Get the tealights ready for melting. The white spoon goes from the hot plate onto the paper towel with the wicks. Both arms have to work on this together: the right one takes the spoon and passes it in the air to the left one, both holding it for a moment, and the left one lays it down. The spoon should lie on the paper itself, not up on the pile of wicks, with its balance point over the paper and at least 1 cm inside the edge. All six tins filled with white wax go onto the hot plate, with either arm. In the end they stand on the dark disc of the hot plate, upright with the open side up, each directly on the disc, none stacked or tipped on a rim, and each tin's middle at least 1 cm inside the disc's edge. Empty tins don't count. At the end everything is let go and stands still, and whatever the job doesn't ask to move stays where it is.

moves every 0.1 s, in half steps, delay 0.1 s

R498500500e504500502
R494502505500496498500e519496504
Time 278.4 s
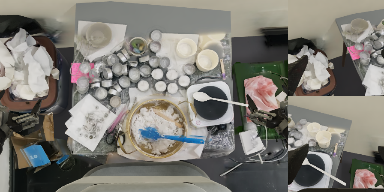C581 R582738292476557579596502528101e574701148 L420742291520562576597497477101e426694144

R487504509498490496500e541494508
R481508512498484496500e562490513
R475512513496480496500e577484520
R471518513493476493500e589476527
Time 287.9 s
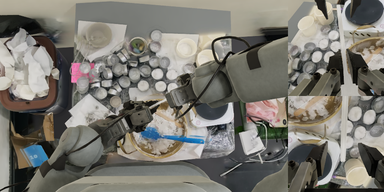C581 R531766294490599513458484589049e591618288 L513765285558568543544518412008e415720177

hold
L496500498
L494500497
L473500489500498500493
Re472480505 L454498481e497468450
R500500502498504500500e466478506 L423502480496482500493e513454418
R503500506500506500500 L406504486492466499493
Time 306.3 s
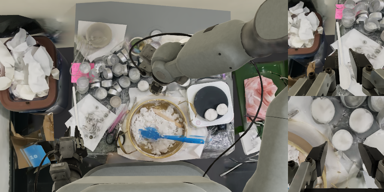C581 R515789304498600499558502582050e569641301 L447776269489571569599501514016e420683140

R500508500
R500514500
R500526500
R498534500
R498530500
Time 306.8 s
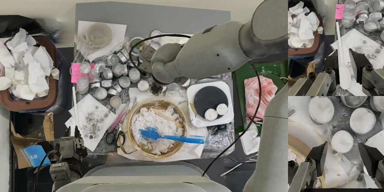C581 R515793304499600499558501582050e569644301 L447776269489571569599501514016e420683140

R496522502e508528499
R496512504e512518499
R498504500
hold
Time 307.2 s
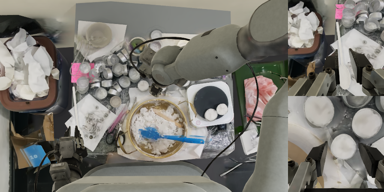C581 R515796304499600499558502582050e569647302 L447776269489571569599501514016e420683140

hold
hold
R500500500502500500460
R500500500502500500460
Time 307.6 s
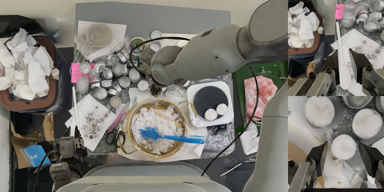C581 R515796304499600500558501582040e570647302 L447776269489571569599501514016e420683140

R498500498500500502461
R498500500500500502466
R498500502500500500466
R498500502500500500466
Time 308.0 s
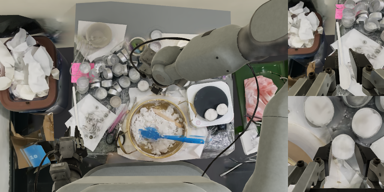C581 R515796304499600499558501582036e571646301 L447776269489571569599501514016e420683140

R498498500
R500498500
R506480497
R511464495500504500490
R536440480500512500490
R554426464500518500490
R571424450500524500490
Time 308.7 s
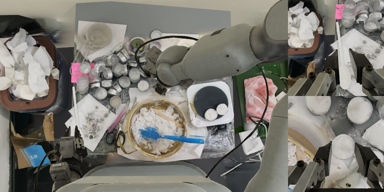C581 R522786301499600500564501577036e579639298 L447776269489571569599501514016e420683140

R580428439500526500490
R586450436498528500490
R584468437498528502490e577460449
R565486453498520500490e552476462
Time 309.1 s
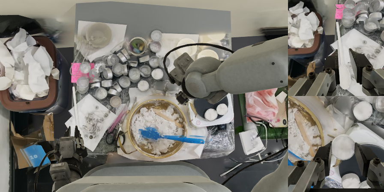C581 R538775290498600501579501562036e594629290 L447776269489571569599501514016e420683140

R543494467498512500490
R517498488500506500490
R508500495
hold
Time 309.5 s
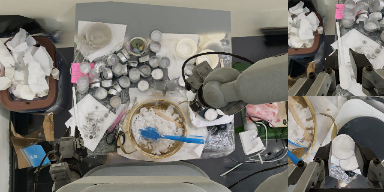C581 R544775286499600500582501558036e600627286 L447776269489571569599501514016e420683140

hold
R498508500
R500518500
R506528495
R510532495
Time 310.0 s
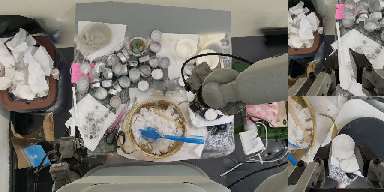C581 R544777286498600500582501558036e600629287 L447776269489571569599501514016e420683140

R509524491
R507516493
R504508498
R502504500
